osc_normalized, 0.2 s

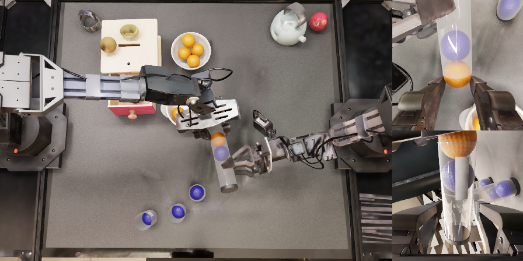R -100 -68 126, -24 97 -10, -25 -16 -95, 42. L -11 -48 100, -21 -31 -93, -19 94 -27, 36. Camera -155 9 943, 18 0 -98, 0 -100 0

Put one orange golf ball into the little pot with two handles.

[-0.004, -0.011, -0.068, 0.056, -0.215, 0.013, 1.00, 0.037, 0.005, -0.004, 0.000, 0.000, 0.000, 1.00]
